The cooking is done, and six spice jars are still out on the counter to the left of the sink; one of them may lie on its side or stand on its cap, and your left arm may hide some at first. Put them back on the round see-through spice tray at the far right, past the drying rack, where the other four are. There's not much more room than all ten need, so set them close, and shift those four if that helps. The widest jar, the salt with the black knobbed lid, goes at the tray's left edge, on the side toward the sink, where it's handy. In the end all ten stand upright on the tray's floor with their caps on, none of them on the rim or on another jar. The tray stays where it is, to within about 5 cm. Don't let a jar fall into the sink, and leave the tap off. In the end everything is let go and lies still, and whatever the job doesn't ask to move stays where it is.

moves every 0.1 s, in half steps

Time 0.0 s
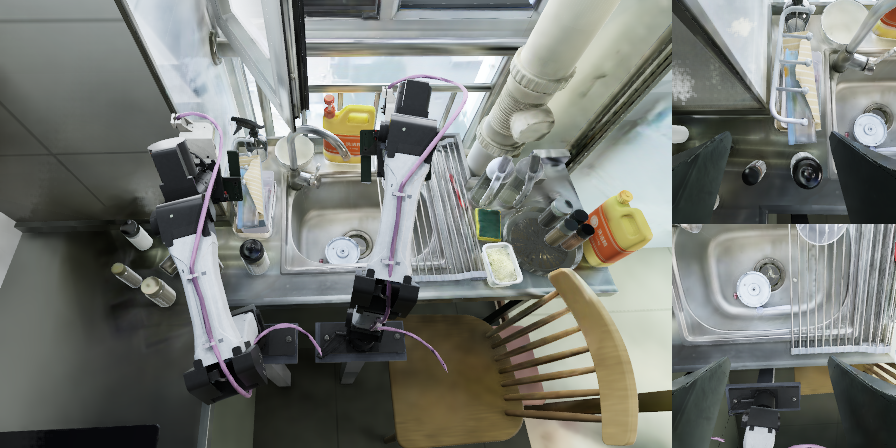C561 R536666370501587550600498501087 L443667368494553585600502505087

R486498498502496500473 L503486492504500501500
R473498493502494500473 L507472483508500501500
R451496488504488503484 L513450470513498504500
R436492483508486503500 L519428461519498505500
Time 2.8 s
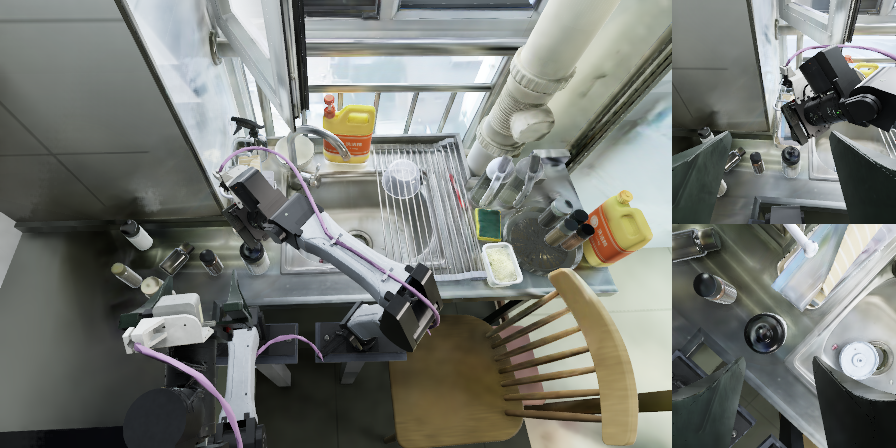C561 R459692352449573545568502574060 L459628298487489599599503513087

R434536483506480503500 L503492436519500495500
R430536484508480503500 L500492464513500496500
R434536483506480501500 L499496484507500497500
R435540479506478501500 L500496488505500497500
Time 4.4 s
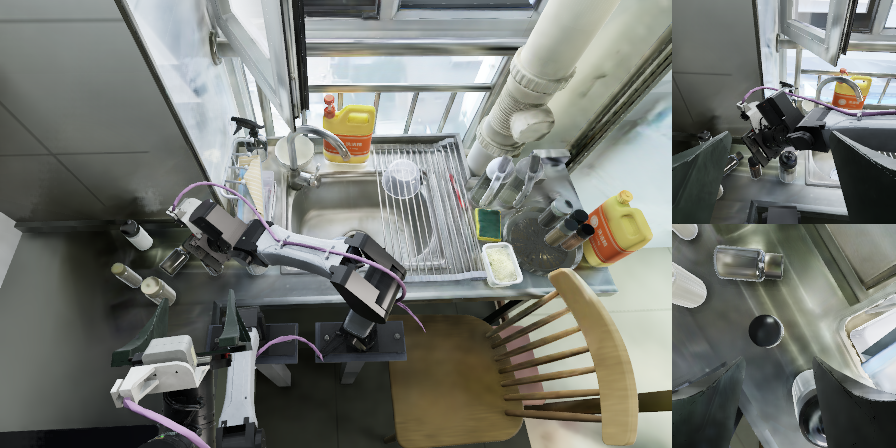C561 R432710347435567535546499589060 L459627292486481597599500514087

R480510486500492502500
R484504487500492502500
R488502490500494502500
R489500492501494504500
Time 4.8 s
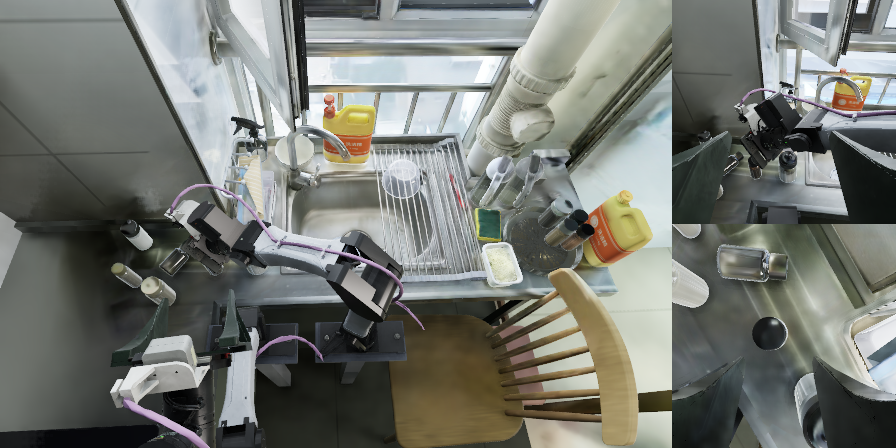C561 R431711347434567534545499589060 L459627292486481597599500514087

R489498492
R491500490
R491498490
R493498493
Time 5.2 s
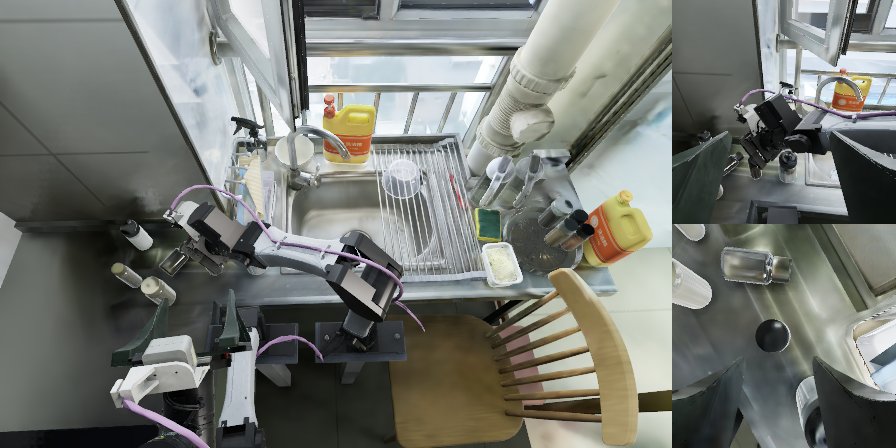C561 R431711346433566533544500590060 L459627292486481597599500514087

R497500495
hold
hold
hold
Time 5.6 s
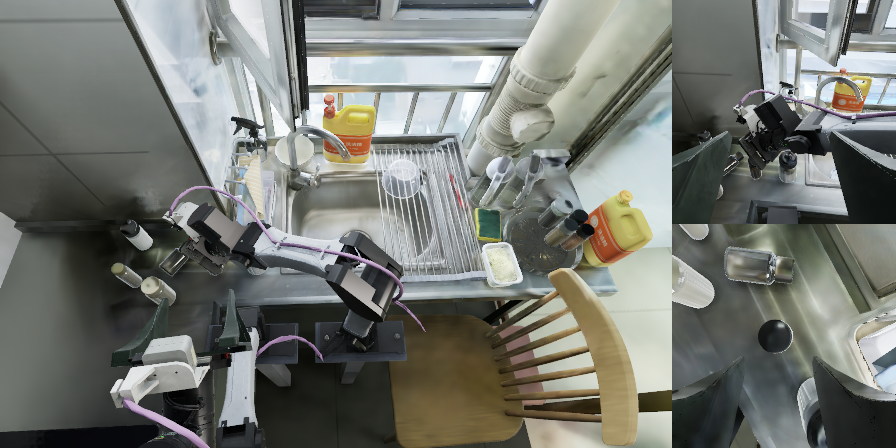C561 R430711345432566532543500590060 L459627292486481597599500514087

hold
R492508499
R486520498
R484536499
R488548502497502495500
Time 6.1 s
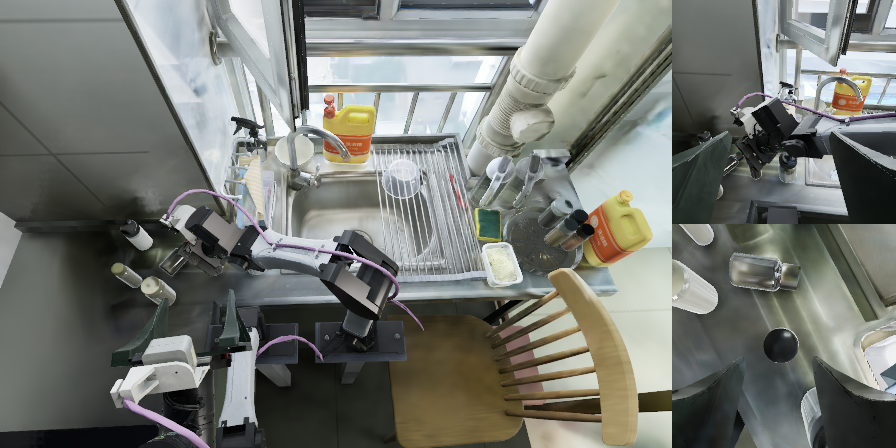C561 R427713345431565532541500591060 L459627292486481597599500514087

R489544504497504495500
R493528503
R495522503
R495520505
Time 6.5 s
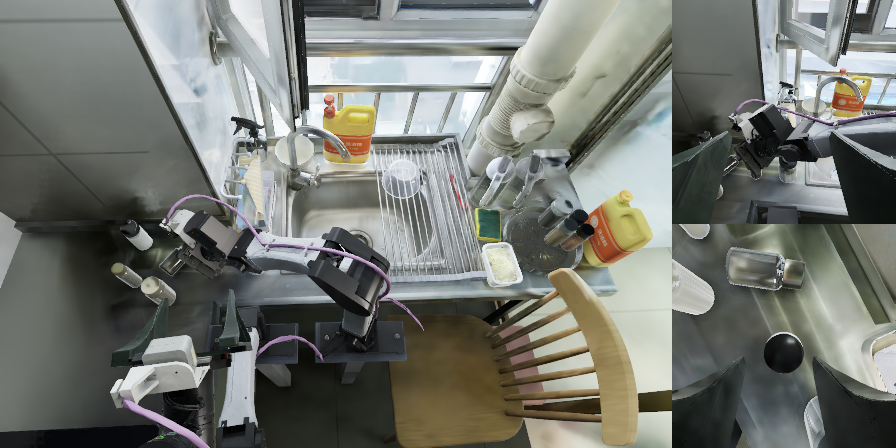C561 R426718345431565531541500591060 L459627292486481597599500514087

R497524506
R499526506
R499524506
R497522506
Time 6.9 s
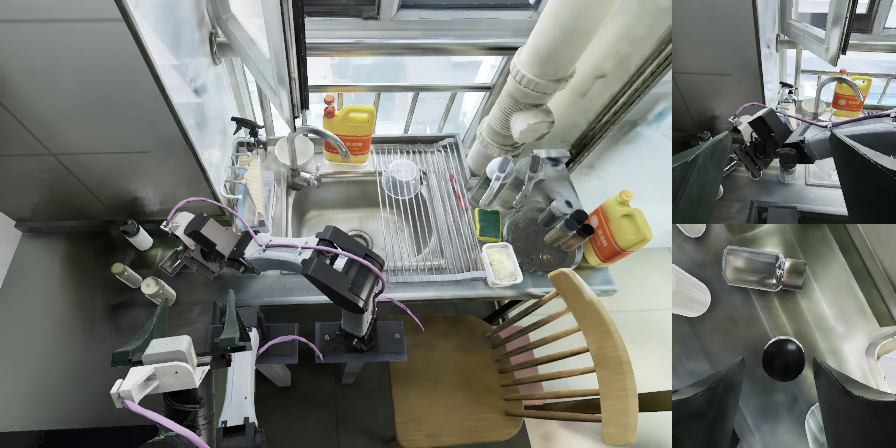C561 R425721345431565531541500591060 L459627292486481597599500514087

R499520506
R501514504
R501510504
R501506504
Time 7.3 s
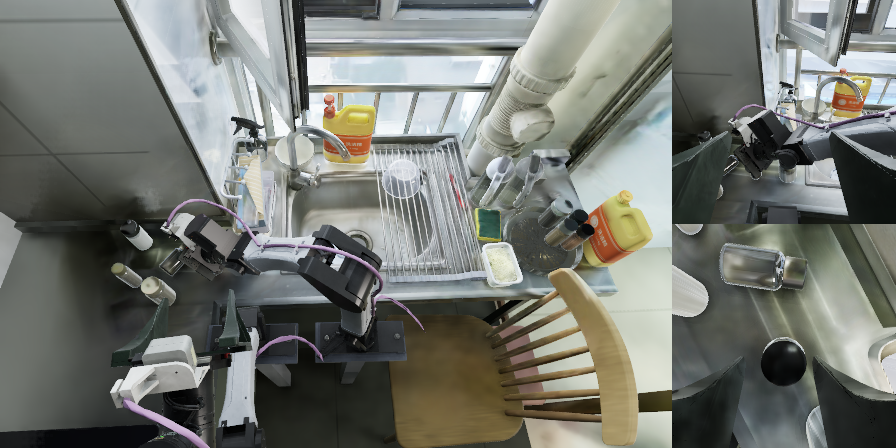C561 R425722346431566531541500591060 L459627292486481597599500514087

R501504504
R501504504
R501504504
R501504504
R501502504
R501500504
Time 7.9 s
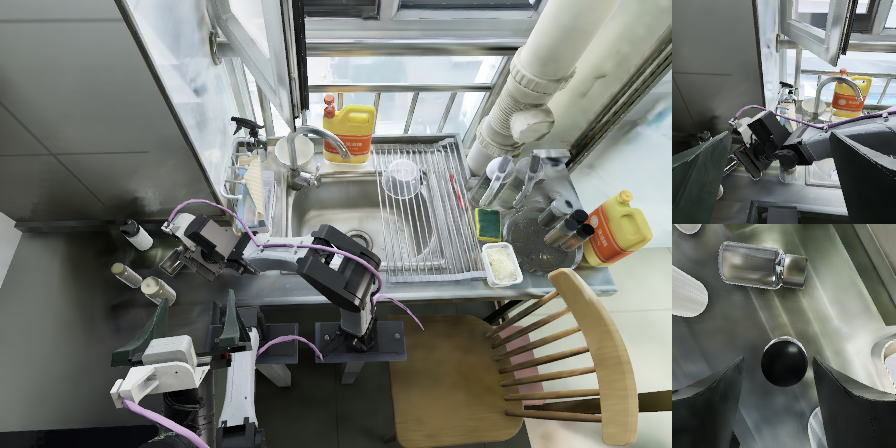C561 R425723345432566531542501591060 L459627292486481597599500514087

R501500504
R501500504
hold
hold
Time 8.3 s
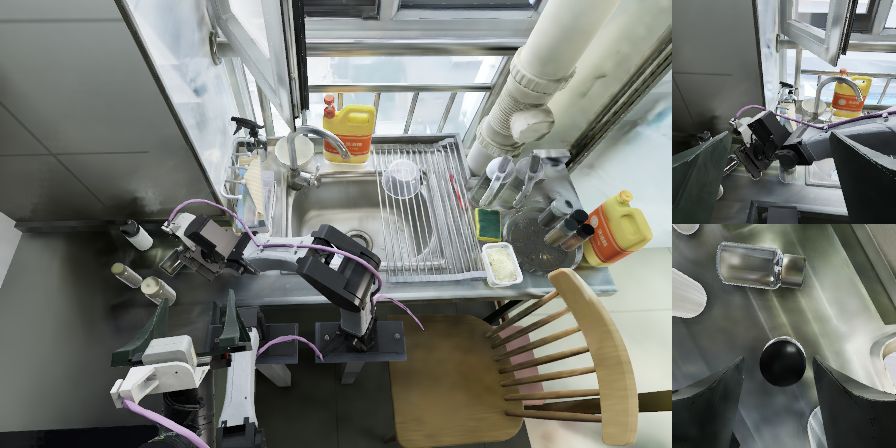C561 R425723346432566532543501590060 L459627292486481597599500514087

hold
hold
R500500502500500500460
R500498502500500500460
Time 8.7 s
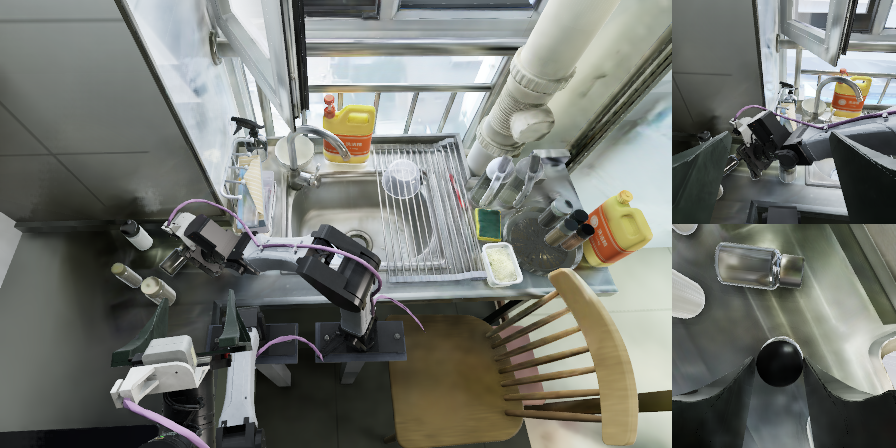C561 R425723346432566532543500590040 L459627292486481597599500514087

R500498500500500500460
R500500498500498500463
R500500498500498500463
R500500498500498500463
R491474503503498505490
R483450507504498511490
R483426507504498511490
